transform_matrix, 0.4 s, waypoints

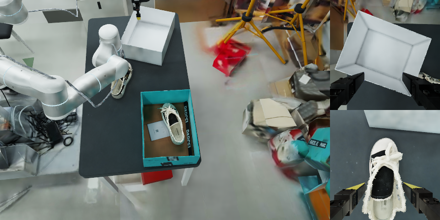R 718 25 83, 0 1 -100, 96 -26 0, 82. L 854 365 258, 2 -2 -100, 3 -100 2, 84. Camera 937 -920 1392, 3 46 -89, 100 -7 0
right matrix: 0.262 0.965 0.001 0.718 0.965 -0.262 0.012 0.025 0.011 -0.002 -1.000 0.083; gripper: 0.082
left matrix: 1.000 0.025 0.017 0.854 0.026 -1.000 -0.017 0.365 0.017 0.017 -1.000 0.258; gripper: 0.084

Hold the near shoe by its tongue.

right matrix: 0.261 0.965 -0.002 0.717 0.965 -0.261 0.008 0.023 0.008 -0.004 -1.000 0.089; gripper: 0.084
